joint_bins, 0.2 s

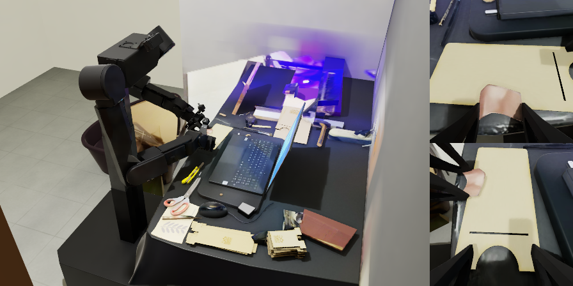R joints -11 1 56 -87 -11 30 44, 228 195 13, 5 76 -65, 100 -6 1, 65. L joints -46 -13 11 114 14 -6 -17, 176 301 11, 80 -1 -60, -3 -100 -3, 46. Camera 803 -1221 1063, -29 77 -56, 93 35 0

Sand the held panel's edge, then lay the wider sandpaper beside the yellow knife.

128 128 128 128 128 128 128 167 128 138 119 131 115 132 126 106
